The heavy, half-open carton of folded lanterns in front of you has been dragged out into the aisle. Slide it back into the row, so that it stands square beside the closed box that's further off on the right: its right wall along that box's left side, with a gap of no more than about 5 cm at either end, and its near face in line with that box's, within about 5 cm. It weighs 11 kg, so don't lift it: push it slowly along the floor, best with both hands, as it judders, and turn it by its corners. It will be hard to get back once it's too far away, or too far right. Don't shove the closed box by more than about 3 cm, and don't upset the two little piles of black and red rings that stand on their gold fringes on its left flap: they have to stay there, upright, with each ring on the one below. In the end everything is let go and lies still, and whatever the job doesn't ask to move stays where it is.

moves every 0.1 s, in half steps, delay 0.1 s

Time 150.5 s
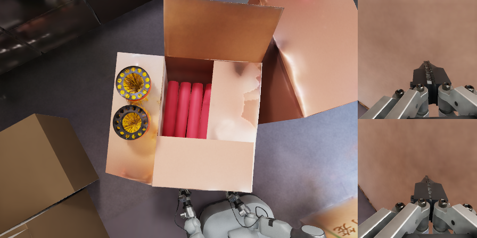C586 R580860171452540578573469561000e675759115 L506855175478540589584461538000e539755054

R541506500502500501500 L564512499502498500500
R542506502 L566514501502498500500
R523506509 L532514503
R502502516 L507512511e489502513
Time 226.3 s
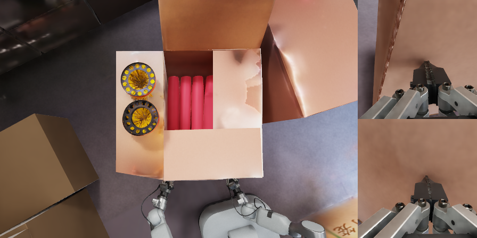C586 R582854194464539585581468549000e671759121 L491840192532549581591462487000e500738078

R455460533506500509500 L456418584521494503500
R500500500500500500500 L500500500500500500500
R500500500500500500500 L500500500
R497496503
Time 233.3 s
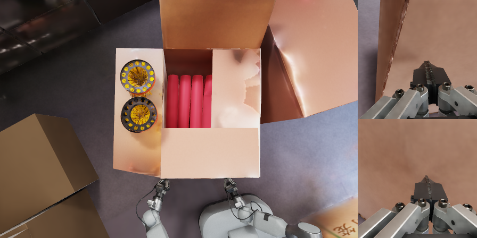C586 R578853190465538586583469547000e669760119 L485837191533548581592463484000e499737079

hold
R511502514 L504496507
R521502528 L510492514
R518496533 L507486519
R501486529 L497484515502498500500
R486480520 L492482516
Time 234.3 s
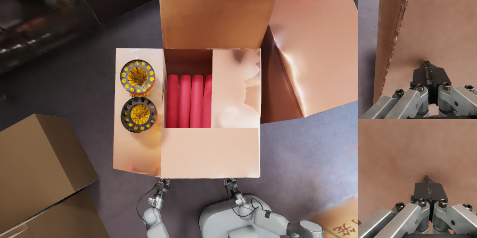C586 R578851195465537586583469547000e670759121 L487834194533548581591462485000e498736079

R485470532505502505500 L475424568521494501500
R479470532505502505500 L467416578521496501500
R473470533505504505500 L462408589523496501500
R473472533505502505500 L463410587523494501500
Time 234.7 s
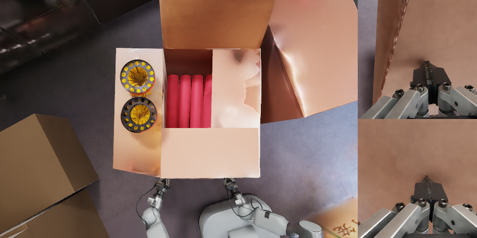C586 R578851195466537586583469547000e669759121 L486834195535548580591462484000e498736080

R479472532505500505500 L467412584523492501500
R500500500500500500500 L500500500500500500500
L500500500500500500500
R499498502 L498490509
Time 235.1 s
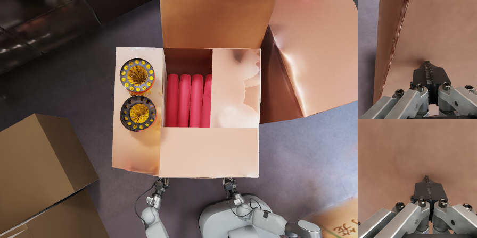C586 R576851195465537586583469547000e667759121 L485834196534548581591462484000e498736082

L498492509
R501498504 L498492509
R503498503 L498492509
R503498503 L498492509
L498492509
L498492509
R501504496 L496498501
R500506490 L497502495
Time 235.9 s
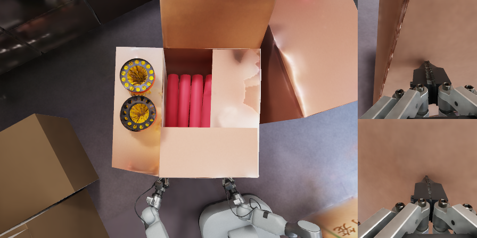C586 R576851195465537586583469547000e667760121 L485834196534548581591462484000e498737082

R498508484 L496506491
R496508484 L497510486
R496506484 L498514482
R496506484 L500514482
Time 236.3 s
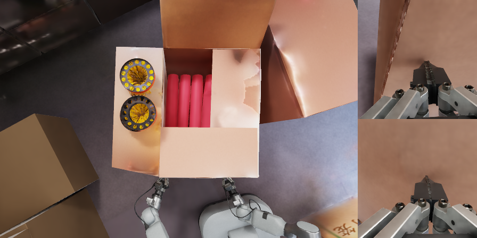C586 R576852193466537586583469546000e666760120 L484834195534547582591462484000e499737082

R496506482 L499516480
R497506486 L498514484
R498504492 L499512488
R497502495 L500508492
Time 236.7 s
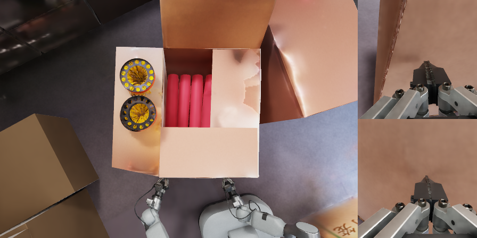C586 R576852191466537586583469546000e665760119 L484836193534547582591462484000e499738082

R497502495 L501504494
R497502495 L501504494
R497502497 L499504494
L497504495
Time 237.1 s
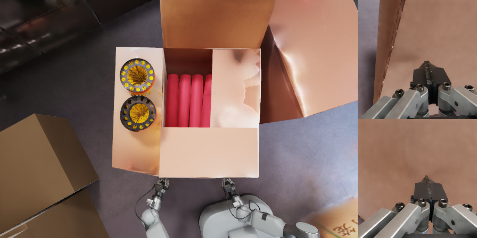C586 R575853191465537586583469546000e665760119 L484836193534547581591462484000e500738082

L497502497
hold
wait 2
R517504510 L503498505
R534508521 L505496513
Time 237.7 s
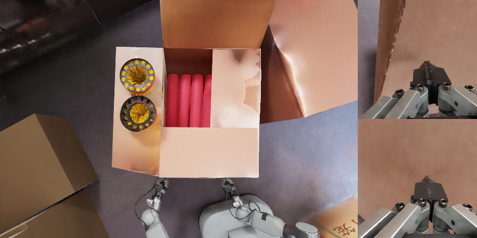C586 R575853191465537586583470547000e666760119 L484836192534547581591462484000e499738082

R529500526 L504490518
R504488526499502496500 L500486518
R484480520 L498484519
R484478520 L496484517
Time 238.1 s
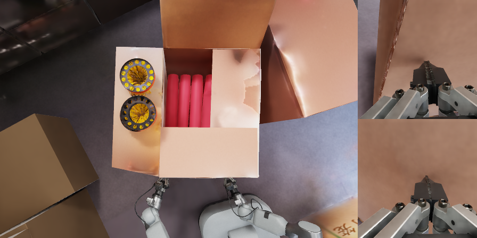C586 R577852195466538586583468547000e668760120 L484834195534547581591462484000e499737082

R492484518502502501500 L494472528504498501500
R493484520505502505500 L491458539511496502500
R488476526505502505500 L488442552516496500500
R483470533505500505500 L483426568520496499500
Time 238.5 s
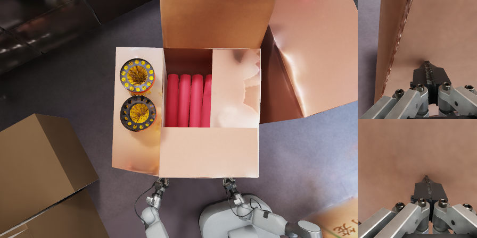C586 R577851195466537586583469546000e667760121 L484834196534549581591462485000e498737082

R477470532505502505500 L477420577523496501500
R471470534505502505500 L472412589523498501500
R473470533505502505500 L473414587523496501500
R473470533506500507500 L475414586523494501500
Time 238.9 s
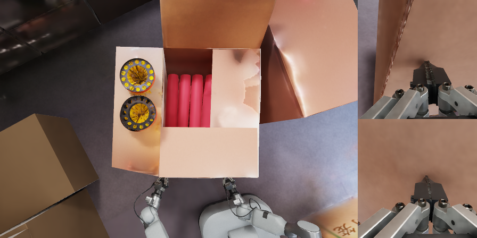C586 R576851195467537587583469546000e667760121 L483834196535548580591462483000e499737084

R500500500500500500500 L500500500500500500500
R500500500500500500500
R493494514 L498492509
R495492514 L498492509
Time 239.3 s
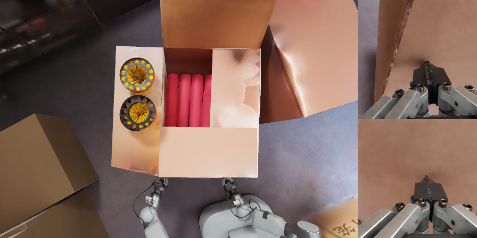C586 R576851194466537587583469546000e667760120 L483834196535548580591462483000e499737084

R501498506 L498492509
L500492508
L500492508
R501504496 L498498500
R500506490 L499504494
R499508486 L498508490
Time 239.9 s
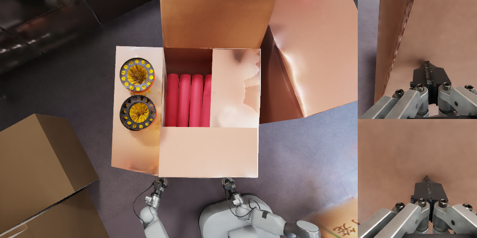C586 R575851195466536587584469545000e666760120 L483834196535547581591462483000e499737084

R498506484 L499512486
R498506484 L500514484
R498506484 L502516483
R497506486 L504518481
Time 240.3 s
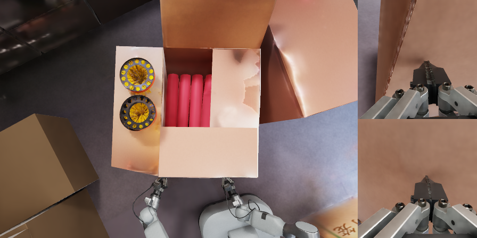C586 R575852192466536587584469545000e665760119 L482834195535547581591463483000e499737085

R497506488 L502516483
R498504492 L503512487
R501502496 L504510491
L504508491
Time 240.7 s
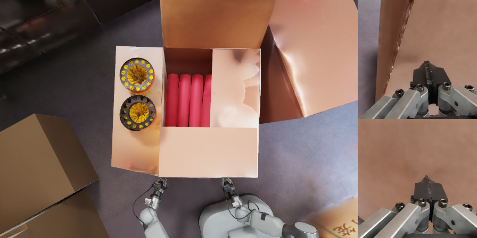C586 R575852191466536587584469545000e664760119 L482835194535547581591463483000e500738085

L504508491
L504508491
L503506495
L503504497
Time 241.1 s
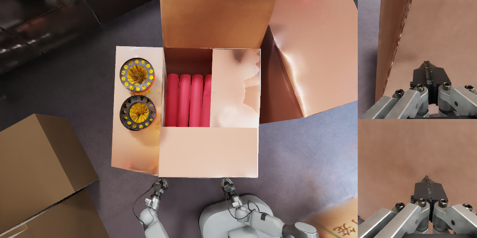C586 R575852191466537587584469545000e664760119 L482836193535547581591462483000e500738084

hold
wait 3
R522500507 L501470506
R544502514 L503442512
R549504517 L503434514
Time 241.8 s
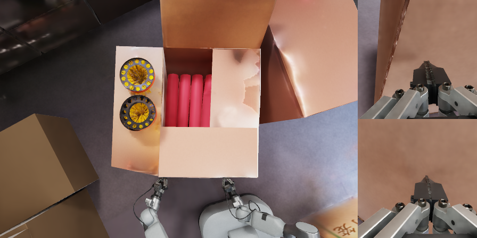C586 R579853192466536587583469546000e666760119 L482832193534548581591462484000e498736082

R520496516500512498500 L508458515502508500500
R495488515498524499500 L505478513500512500500
R478484511498516500500 L494484516
R485486514 L492484516
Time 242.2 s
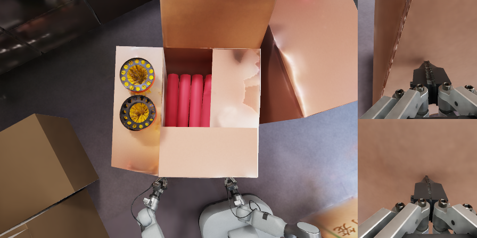C586 R580851194475537589587469538000e666760119 L483826196538548579590462479000e494732079

R496490519 L491474525506498501500
R492486518503502503500 L486458538513496501500
R487480524503502505500 L483442549516496500500
R484474528505500505500 L480428562518494500500
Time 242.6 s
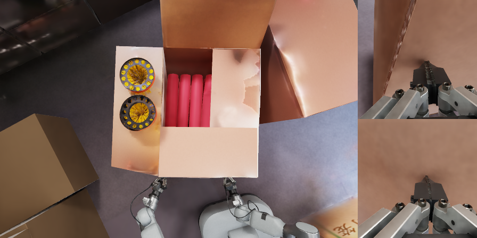C586 R580851195476538589587469537000e664760119 L483826196539548579590462479000e494732080

R476474530505502505500 L472420572520496499500
R468472530505502505500e476496522 L467412584523496501500
R470474530505500505500e481496523 L466414582523494501500
R470474530505498505500 L468414582523492501500
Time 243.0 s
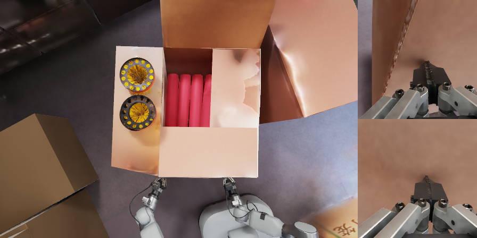C586 R580851195477538590588469535000e663760119 L483825196540548578590462478000e494732081

R500500500500500500500 L500500500500500500500
L500500500500500500500
R497498503 L498490509
L498492509
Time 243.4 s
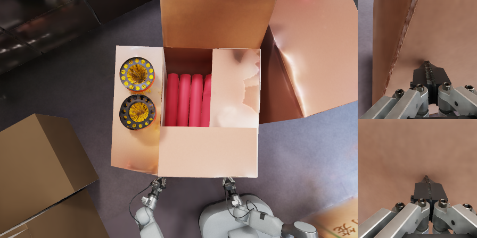C586 R579850195477537590588469536000e663760120 L482825197540548578590462478000e494732081

L498492509
L498492509
R499502496 L496498501
R498506490 L497502495
R496506484 L496506491
R498506484 L497510486
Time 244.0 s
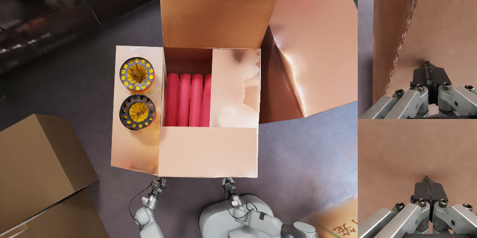C586 R579851194477537590588469536000e662760119 L482825196540547579590462477000e495733081

R499506486 L499514486
R499506486 L499512486
R497506486 L499512486
R497506488 L499510488
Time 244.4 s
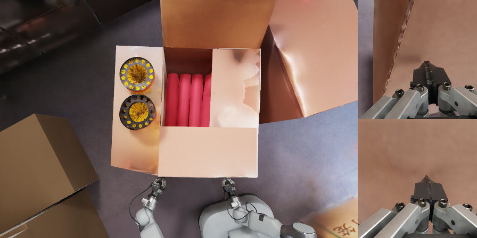C586 R579852192477537590588469536000e661760118 L482827194540547579590462477000e495733081

R498504492 L500508492
R499502496 L501504496
hold
hold
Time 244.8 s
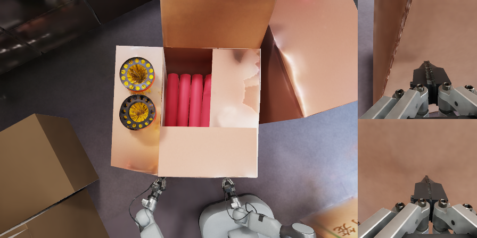C586 R579852191477537590588469536000e661760117 L482828193540547579590462477000e495733081

hold
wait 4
R513502509 L502498508
R527504520 L506496515
R521498526 L504490518
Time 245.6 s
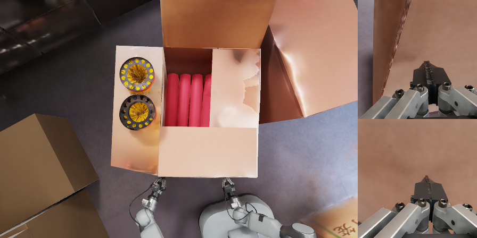C586 R580853192476537590588469536000e662760118 L482828194539547579590462478000e495733081

R502488526500500498500 L502486518498498500500
R484480520 L496482517
R489482521 L495480515
R494486520502500501500 L491472523506500501500
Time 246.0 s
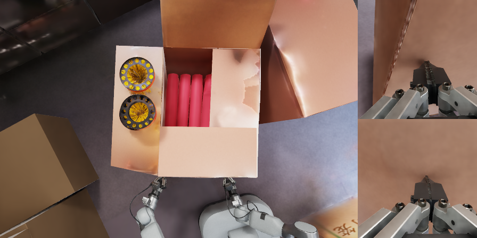C586 R579851195476538589587468537000e664760120 L482826197539548579590461479000e495733081

R496486517503500503500 L488456536513498501500
R491480523505500505500 L483444549515496501500
R487474530505500505500 L480428562519496502500
R478474530505502505500 L474422572521496501500
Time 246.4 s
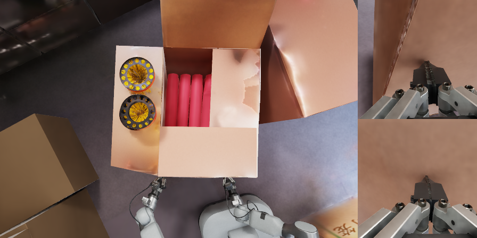C586 R579851195476538589588469537000e663760120 L482825197539548579590462479000e494733082

R470474530505502505500 L469414584523496501500
R472474529505502505500 L468416582521496501500
R472474529505500505500 L470416581521494501500
R477480524503498503500e491496523 L475432568519492502500
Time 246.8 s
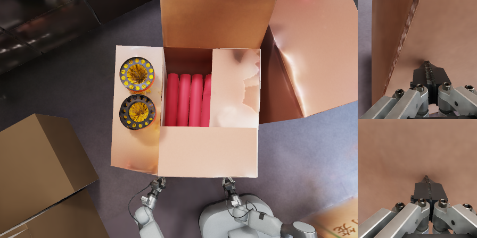C586 R579850195478537590588469535000e662760120 L482825196541548578589461477000e495733083

R500500500500500500500 L500500500500500500500
R500500500 L500500500500500500500
L495484515
R499500504 L495486514
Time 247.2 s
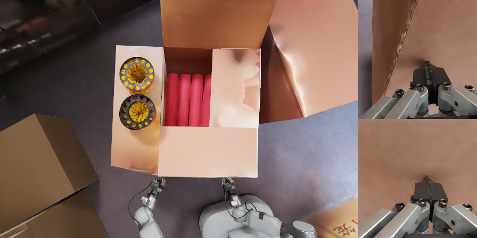C586 R578850195477537590588469535000e661760121 L482825197541547578589461477000e495733083

R499500504 L497486513
R499500504 L497486513
R499498504 L497486513
R501498504 L495486514
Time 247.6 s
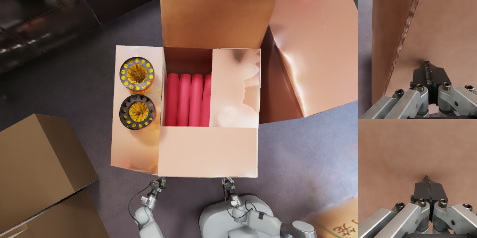C586 R578850195477537590588469535000e661760121 L482825197541548578589461477000e495733083

L495486514
L497486513
L496488511
L496488511
L497488513
R501504494 L495494505
R499506488 L496498499
R498508484 L495502495
R495508481 L496506491
R494506483 L497510486
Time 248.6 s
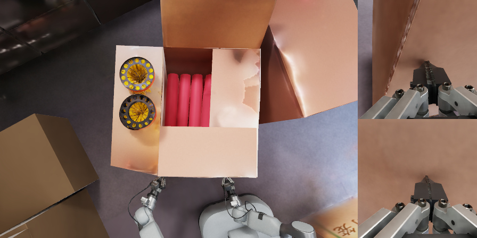C586 R578851194478537590589469534000e660760120 L481824197540546579590462476000e495733083

R496506482 L500514484
R496506482 L500516484
R494506483 L499514486
R495504489 L500510490
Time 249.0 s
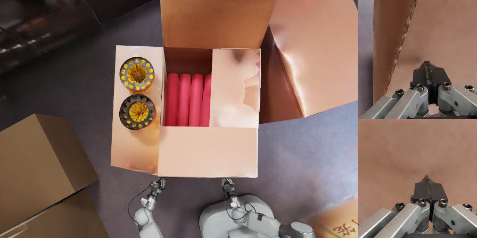C586 R578852192478537590589469534000e660760119 L481826195540546579589462476000e495733083

R496500493 L501506494
R496500493 L501506496
R496500493 L501504496
R497502495 L501504496
L501504498
